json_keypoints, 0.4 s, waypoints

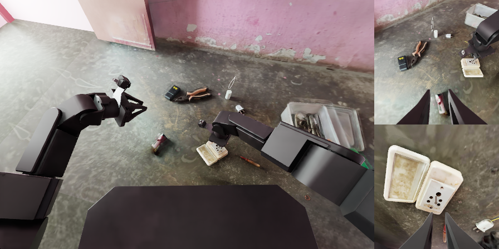R 512 -124 74, -6 -10 -99, 83 -55 1, 17. L 544 174 312, 47 -67 -57, -82 -57 -1, 24. Base. Camera 216 22 762, 49 0 -87, -1 -100 -1
{"right": {"points": [518.5, -111.2, 192.9, 496.4, -113.4, 73.5, 527.1, -133.7, 73.9]}, "left": {"points": [487.3, 254.1, 381.2, 525.7, 161.1, 312.2, 562.0, 186.4, 312.5]}, "base": [0.0, 0.0, 0.000]}

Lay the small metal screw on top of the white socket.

{"right": {"points": [518.5, -108.3, 235.8, 497.9, -107.9, 116.1, 529.8, -128.6, 116.6]}, "left": {"points": [487.5, 254.1, 381.3, 525.5, 160.8, 312.3, 562.6, 186.7, 312.6]}}
